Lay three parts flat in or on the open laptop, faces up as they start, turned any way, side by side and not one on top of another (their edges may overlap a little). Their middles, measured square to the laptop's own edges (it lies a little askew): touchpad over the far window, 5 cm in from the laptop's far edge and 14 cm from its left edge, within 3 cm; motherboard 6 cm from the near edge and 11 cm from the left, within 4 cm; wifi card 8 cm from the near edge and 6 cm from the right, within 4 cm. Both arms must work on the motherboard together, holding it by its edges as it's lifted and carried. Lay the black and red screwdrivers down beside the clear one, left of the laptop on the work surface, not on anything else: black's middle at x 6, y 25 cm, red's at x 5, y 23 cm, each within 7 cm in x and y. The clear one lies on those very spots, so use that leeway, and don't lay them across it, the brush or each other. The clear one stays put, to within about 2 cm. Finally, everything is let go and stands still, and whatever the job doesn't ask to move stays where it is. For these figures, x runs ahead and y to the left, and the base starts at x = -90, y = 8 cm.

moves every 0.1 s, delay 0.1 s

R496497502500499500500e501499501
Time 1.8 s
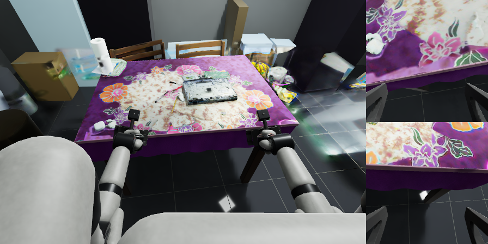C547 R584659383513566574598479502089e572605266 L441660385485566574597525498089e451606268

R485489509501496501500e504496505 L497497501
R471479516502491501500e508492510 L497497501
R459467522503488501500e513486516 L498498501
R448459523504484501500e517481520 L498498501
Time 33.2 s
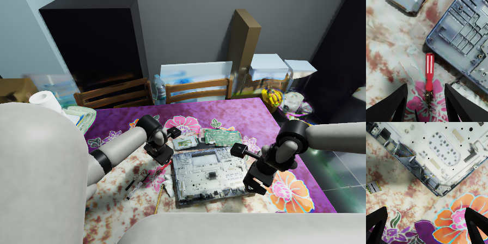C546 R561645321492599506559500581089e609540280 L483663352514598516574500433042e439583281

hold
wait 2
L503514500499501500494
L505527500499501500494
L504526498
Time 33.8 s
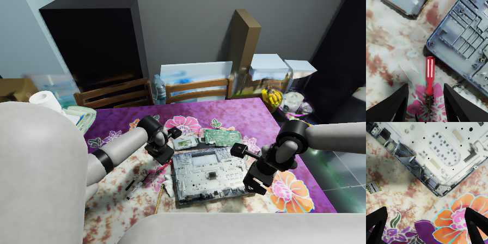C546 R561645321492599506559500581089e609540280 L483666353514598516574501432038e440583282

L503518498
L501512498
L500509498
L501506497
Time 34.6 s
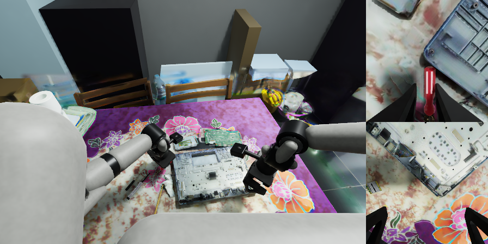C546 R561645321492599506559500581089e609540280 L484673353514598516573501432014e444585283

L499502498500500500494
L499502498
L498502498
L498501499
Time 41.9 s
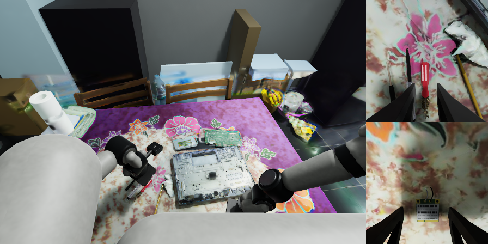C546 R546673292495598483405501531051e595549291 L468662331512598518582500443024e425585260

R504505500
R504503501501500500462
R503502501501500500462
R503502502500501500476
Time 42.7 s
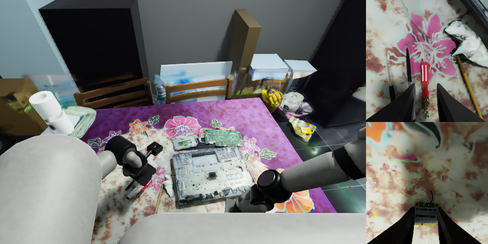C546 R545674292494598483405500530026e596550290 L468662331512598518582500443024e425585260

R502490501
R502469500
R500451502
R500465506
R502487506
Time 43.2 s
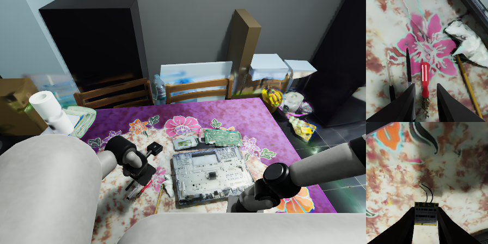C546 R545663292494598483405500531026e598542289 L468662331512598518582500443024e425585260

R501499498
R500499497
R499499497
R499499498
hold
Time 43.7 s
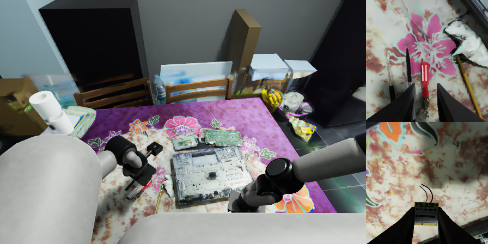C546 R546661293495599484405500531026e599539289 L468662331512598518582500443024e425585260

hold
hold
R502499514500506501490 L504500503499502500500
R505499529500512501490 L509499505499505501500
R507500532502511500490 L508498506499505501500
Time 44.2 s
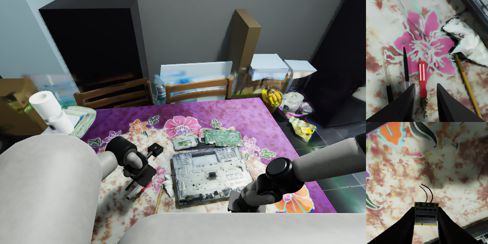C546 R547661295494598482407501536026e599540288 L469663330512598516581500441024e425584261

R507500530501511500490 L509495511500505501500
R505500532500513501490 L510497509499506502500
R506500530501511500490 L511498507499505501500
R507500529500511500490 L511496509500505500500
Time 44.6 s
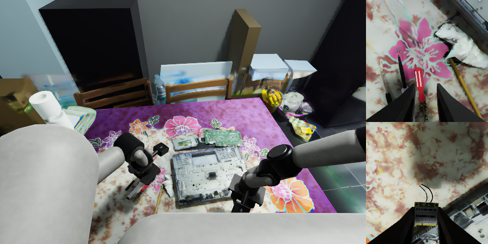C546 R549661308491599485414500551026e600541288 L472663332511598514576501435024e427583266

R506501531500513500490 L510497509500506501500
R507501529501511500490 L510497508500505501500
R504500528500510500490 L511496510500505501540e504491517
R505501532500513500490 L511497509499506501540e505489519
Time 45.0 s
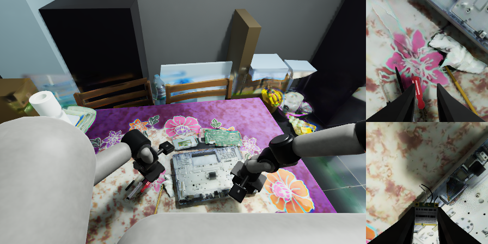C546 R552661319489599487424500564026e600542289 L475662334510599512572501430031e428581270

R503500530501511500490 L510496510500505500540
R501500528500510501490 L513494512501505500532
R503501532500513500490 L513497510500506501521
R504500529501511500490 L513498507499505500508
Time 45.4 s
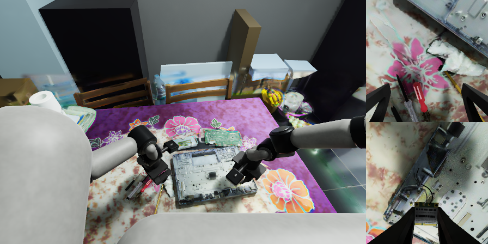C546 R555661330487598488436501577026e598544290 L478662336508599509566502425085e430578276

R501504525500509500490 L512496510500505500500
R501510524500510501490 L513496511500507501500
R499513517500506501490 L517496511499508501500e511488521
R496514505 L518495513500508501500e513487521
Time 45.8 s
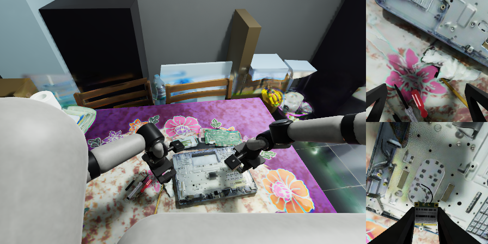C546 R558663341486599491447500585025e596548292 L482663337507600506560501420089e433576281

R494512500 L517493515500508501500
R495507501 L519494513500509500500
R496502504502499501514 L518495513500509501500
R497500505502499500514 L517496512500508501500
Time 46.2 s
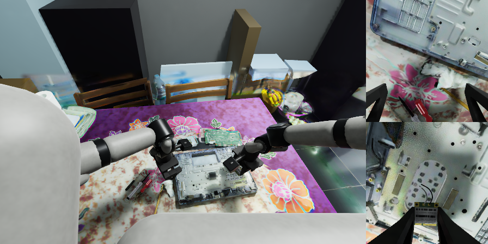C546 R558667340486598489448502585026e595551293 L487662340505600504551501414089e438571288

R497490505502500500511 L518495512500508501500
R497479504 L519495512499508501500
R503478503506501507500 L519495512499509501500
R517484503510503511500 L519495512500509500500
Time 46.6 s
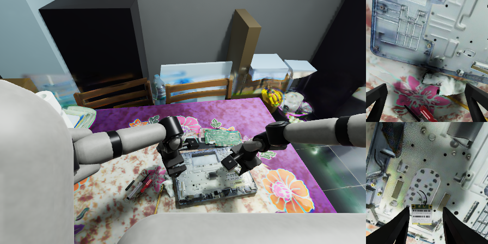C546 R554663340483598491447498585038e596549292 L492662343502600501542500409089e444569293

R524490499511504514511 L518495511500509501500
R521491496510504514511 L517496511499508501500
R514491496510503513507 L514496508500506500500
R512492498509502511500 L509496506
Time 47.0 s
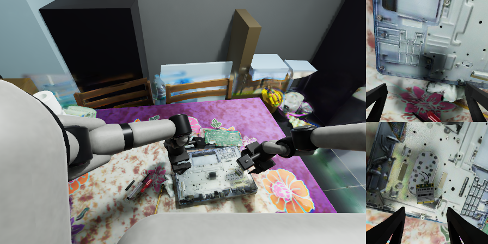C546 R562658340465594506454477586048e604545285 L497661346500600499533499406089e449566297

R510493499508502509500 L504498502
R506496501505501505500 L503499501
R505496501504500504500 L503498501
R504494502505500505500 L503498501
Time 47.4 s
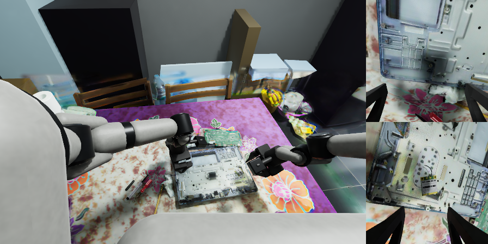C546 R565656338456589514459466585048e608545281 L497661347500600500532500405089e450565298

R507495502506501506500 L502499501
R509496501505502506500 L502499501
R508496501505502506500 L502499500
R506497501504501503500
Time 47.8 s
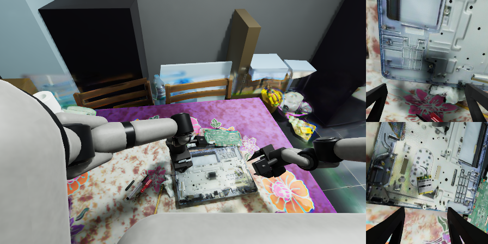C546 R566654338449584520463458583048e609545280 L498660347500600500531500405089e450565298

R504498502
R501498503
R501499503
R501499503
R500498503
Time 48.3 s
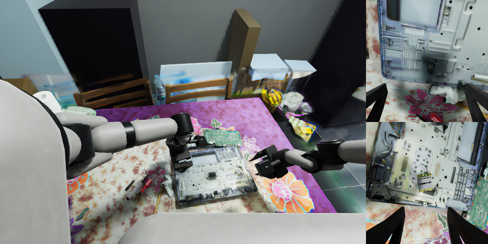C546 R568654338448583522465456582048e610545279 L498660347500600500531500405089e450565298

R500499502
R501499502
hold
hold
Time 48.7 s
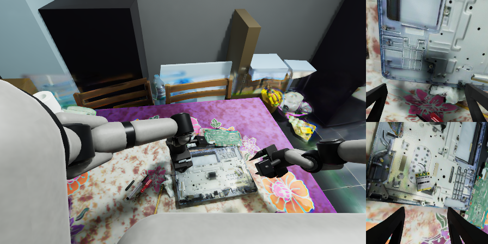C546 R568653339448582523465455582048e610545279 L498660347500600500531500405089e450565298

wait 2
B505498500
B510497500
B514495500
B517494500
B518493500
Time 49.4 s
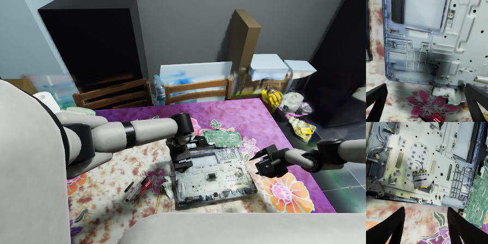C546 R568653339448582523465455582048e610545279 L498660347500600500531500405089e450565299

B518493500
B518493500
B518494500
B518494500
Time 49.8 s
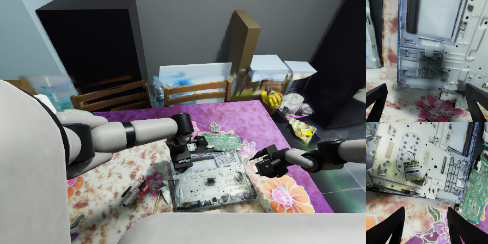C546 R564653339448582523465455582048e606545279 L494660348500600500531500405089e447565299

B519494500
B519493500
B519493500
B518493500
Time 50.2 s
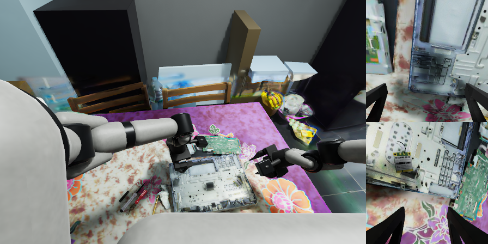C546 R566656342448582523464455582048e608548282 L496663350500600500531500405089e448568301

B518493500
B518494500
B518494500
B518494500
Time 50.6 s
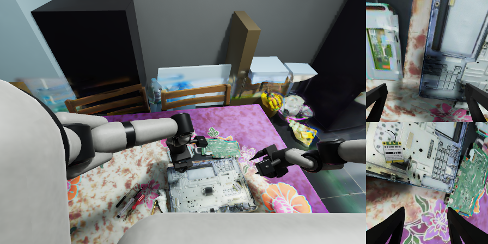C546 R567653338448582523465455582048e609545278 L497660346500600500531500405089e449565298

B518493500
B518493500
B518493500
B519493500
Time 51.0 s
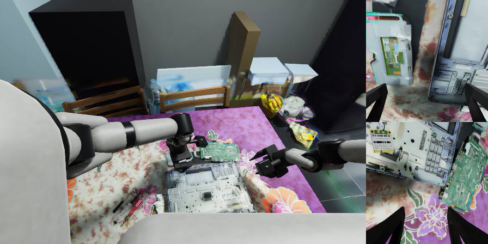C546 R567655336447582522463455581048e610547277 L497662343500600500533500405089e450567294

B519494500
B519494500
B518494500
B518493500
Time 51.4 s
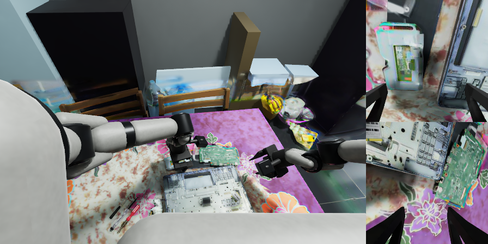C546 R565653338448582523464455582048e607545279 L495660346500600500531500405089e447565297

B518493500
B518493500
B518493500
B518494500
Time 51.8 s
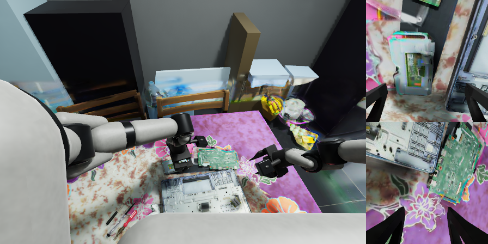C546 R561650339448582522464455582048e604542280 L491657347500600500532500405089e444562298

B518494500
B518494500
B518493500
B514495500
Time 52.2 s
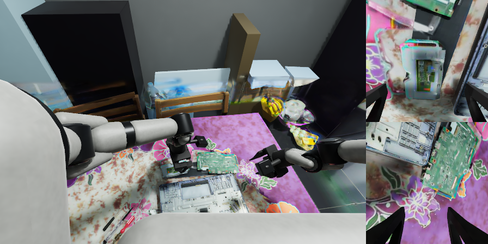C546 R567653338448582522464455582048e609544278 L497660346500600500532500405089e449564296

B509496500
B505498500
hold
hold
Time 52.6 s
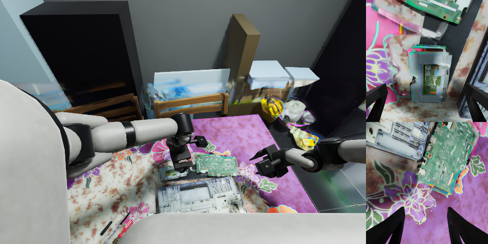C546 R565653339448582523465455582048e607544279 L496659347501600500531500405089e448564299

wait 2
Le505488506
Le511475512
L499498505e517469514
L500496507e520467514
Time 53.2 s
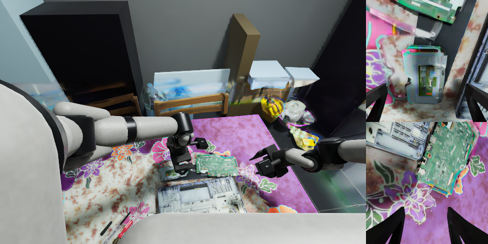C546 R565653339448582523465455582048e607544279 L496660345501600498530498405089e450559301

L498497508e522469512
L494499508503500502500
L491498511504498502500
L491498509503498502500
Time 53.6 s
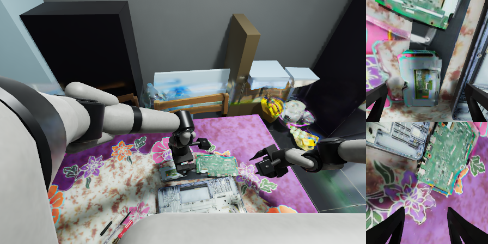C546 R565653339448582523465455582048e607544279 L498660345502600498529497404089e455552304

L495499503
L498500500
hold
hold
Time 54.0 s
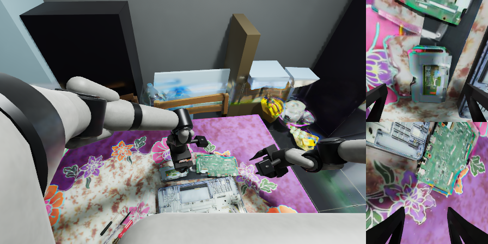C546 R565653339448582523465455582048e607544279 L496659347501600500530500405089e456550304

hold
hold
hold
hold
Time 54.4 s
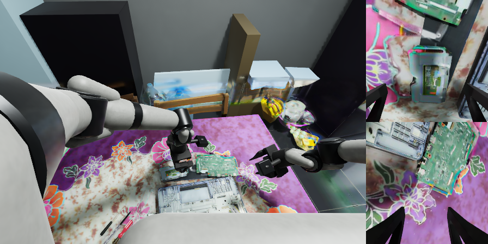C546 R565653339448582523465455582049e607544279 L496659347501600500531500405089e456550304

L498515497500502500500
L496530494500504500500
L496533491499504500500
L499526489498503500500
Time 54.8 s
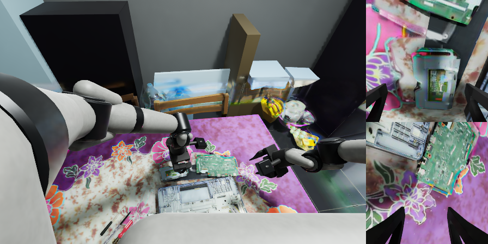C546 R565653339448582523465455582048e607544279 L495665348500600502528502404089e458553304

L502517495
L503511497
L502507498
L502507496
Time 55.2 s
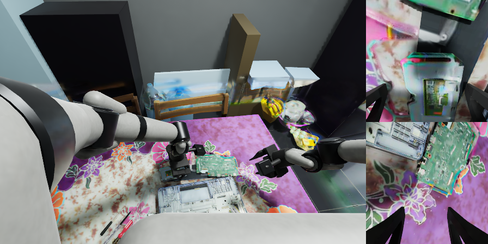C546 R565653339448582523465455582049e607544279 L494671347500600502526502404089e459557304

L502506496
L501504497499500500466
L501503497499500500466
L501502498499500500479
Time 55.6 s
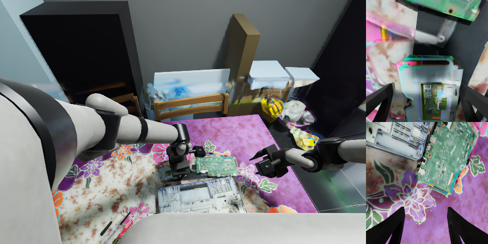C546 R565653339448582523465455582048e607544279 L494672346500600502526502404072e460558303

L501502498499500500488
L501501498499500500488
L500502497499500500488
L500496497
L500489497
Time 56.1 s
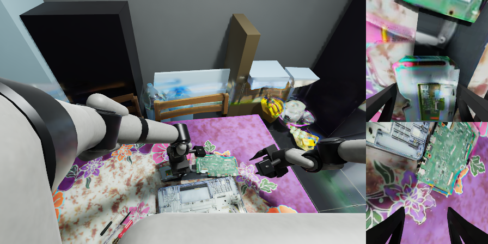C546 R565653339448582523465455582048e607544279 L495672346500600501526501403068e460557304

L500469499
L494451503
L491464507
L490487505
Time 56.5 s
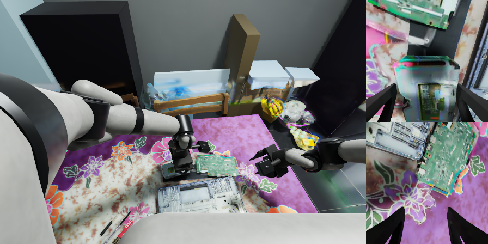C546 R565653339448582523465455582049e607544279 L498661345502600500525499403068e457551304

L492501499
L493502498
L494501499
L494501499
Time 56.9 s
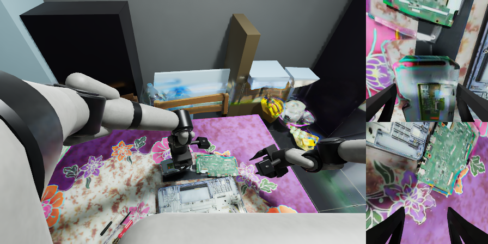C546 R565653339448582523465455582048e607544279 L497659346502600501525500403068e456549304

L495501499
L497500499
hold
hold
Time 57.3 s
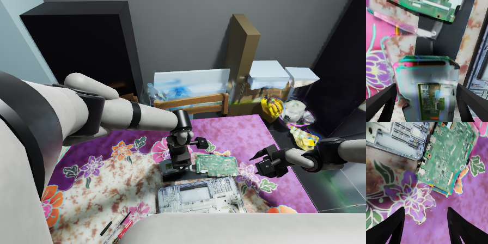C546 R565653339448582523465455582049e607544279 L496659346501600500526500403068e455549304

hold
L511500489500501500490
L520500477500503500490
L523502474499504499490
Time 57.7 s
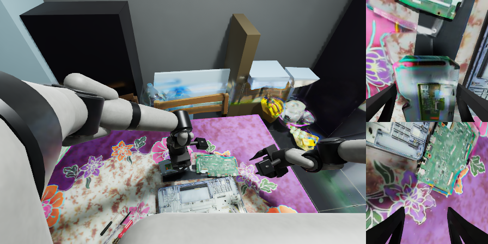C546 R565653339448582523465455582049e607544279 L496659344499600501526501403068e455549304

L522502475499503499490
L524501475500503499490
L525500475500504499490
L527501474499504499490
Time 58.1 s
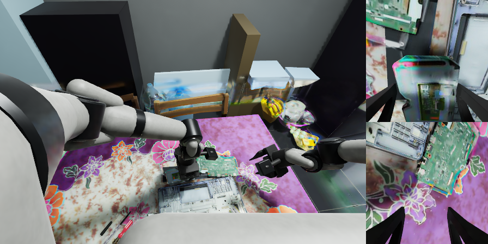C546 R565653339448582523465455582049e607544279 L504659334500600501522501402068e455552304

L526500474500504499490
L525500475500504498490
L523505476499503499490
L520509479499503500490
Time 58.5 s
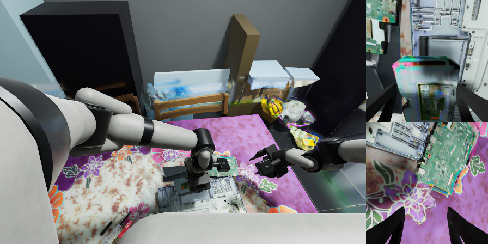C546 R565653339448582523465455582049e607544279 L512660325500600501518501402068e457555303

L517512485
L509513494
L503510501
L504507501
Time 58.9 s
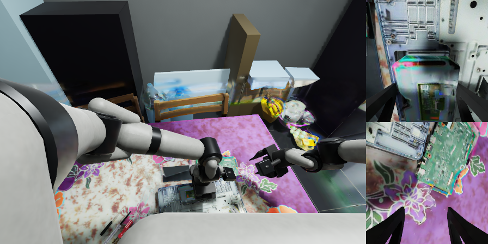C546 R565653339448582523465455582049e607544279 L515665320499600500516500401068e460560303

L508503500501501498514
L507501500501501498514
L506500499500501498511
L506500500
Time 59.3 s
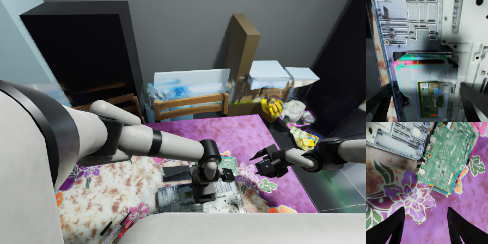C546 R565653339448582523465455582049e607544279 L515666320499600500516500401079e460561302

L505500500
L505499501
L504499500
L503489500
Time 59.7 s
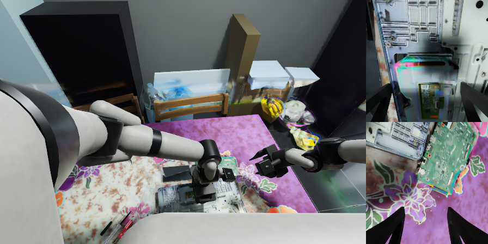C546 R565653339448582523465455582049e607544279 L515666320500600500516500401080e460561303

L502479501
L500478501
L493482505
L493490504
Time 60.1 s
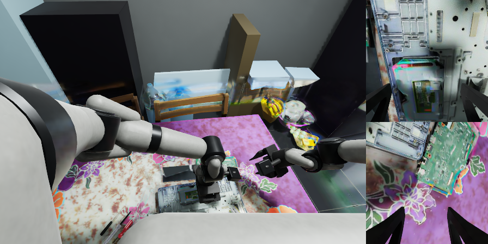C546 R565653339448582523465455582049e607544279 L518660318502600499514499401080e459558303

L495495502
L496498502
L496499502
L496499502
L496499502
L497499502
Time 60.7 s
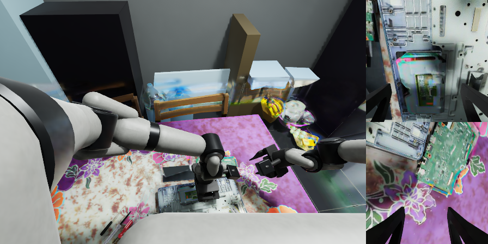C546 R565653339448582523465455582049e607544279 L517659319501600499514499401080e459557303

L498499501
hold
hold
hold
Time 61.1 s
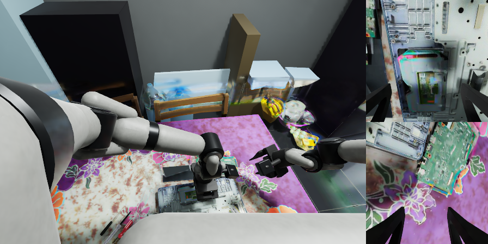C546 R565653339448582523465455582049e607544279 L517659319501600500515500401080e458557303

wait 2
R498501501495506502500 L500500506499492497500
R497502502491513504500 L499501512498485494500
R497503502489517504500 L497503515497482492500
R497503502489516504500 L496507511496483492500
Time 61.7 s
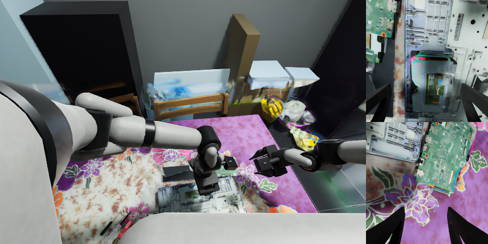C546 R565653339448582523476460589049e607545279 L517657324506600499527498404080e456558303

R497503502489516504500 L497507511496482492500
R497503503489517504500 L499505513497482492500
R496503502489516504500 L498505512496482492460
R497503502489516504500 L497506512496482492460
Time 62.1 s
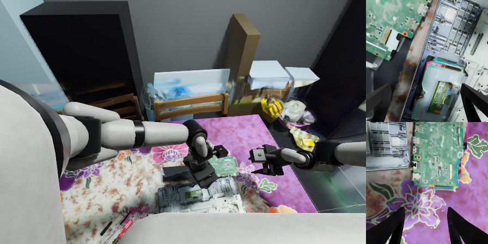C546 R564654340448582523500474596049e608546278 L517658329518598497549489414073e451561300

R497503502489516504478 L498506513497482492462
R495503501489516505478 L498506512497482492483
R495503501489516505489 L498506512496482492500
R494503501488516505500 L497505513496482492500
